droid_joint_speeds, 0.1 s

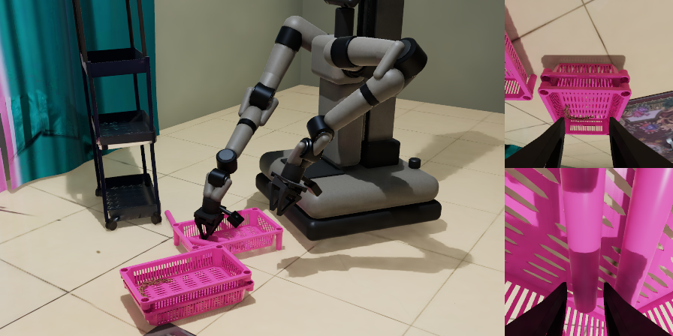R joints -28 -14 -54 -41 -74 5 -64, 472 58 40, 12 -13 -98, 71 70 -1, 30. L joints -18 101 -49 -135 -82 -13 -31, 343 312 214, 44 6 -89, -13 99 0, 37. Camera 938 1688 881, -33 -88 -34, -93 36 0

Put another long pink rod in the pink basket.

[0.00, 0.00, 0.00, 0.00, 0.00, 0.00, 0.00, 0.62, 0.00, 0.00, 0.00, 0.00, 0.00, 0.00, 0.00, 0.58]
